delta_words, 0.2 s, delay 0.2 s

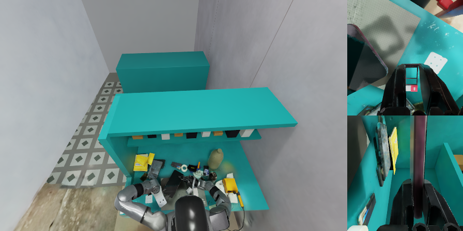R 35 1030 339, -94 1 33, -2 -100 0, 9. L -100 1008 217, 7 99 -11, -87 1 -50, 15. Camera 1131, 0 74 67, 100 1 0

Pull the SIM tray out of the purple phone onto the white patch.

R right 0 close 9 L left 19 down 23 near 3 cw 4 close 15
